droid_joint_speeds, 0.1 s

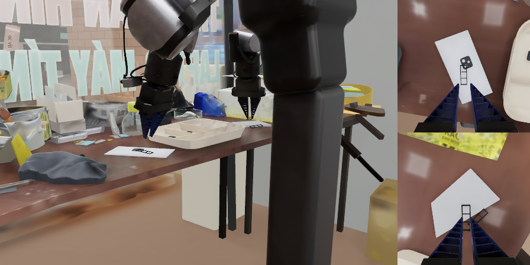R joints -42 -56 57 -121 -45 95 49, 277 -248 41, 10 -28 -96, -94 -35 1, 15. L joints -5 60 -29 -137 29 83 26, 272 263 57, 36 3 -93, 14 -99 2, 23. Camera -508 952 285, 64 -74 -21, -76 -65 0

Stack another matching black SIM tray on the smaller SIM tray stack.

[-0.08, 0.00, 0.04, -0.22, 0.01, 0.11, -0.03, 0.91, 0.00, 0.00, 0.00, 0.00, 0.00, 0.00, 0.00, 0.78]
